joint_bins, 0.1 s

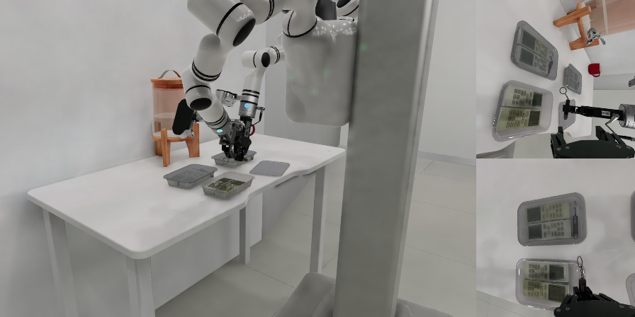R joints 65 106 -145 -86 62 63 82, 246 49 84, 0 30 -95, 4 -95 -30, 12. L joints 3 -62 138 102 38 34 -155, 205 138 158, 24 -79 -56, 13 -55 83, 62. Camera -394 1014 425, 53 -80 -28, -83 -56 0

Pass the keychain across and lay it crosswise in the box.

133 136 127 133 122 133 139 0 131 131 126 124 123 135 135 255
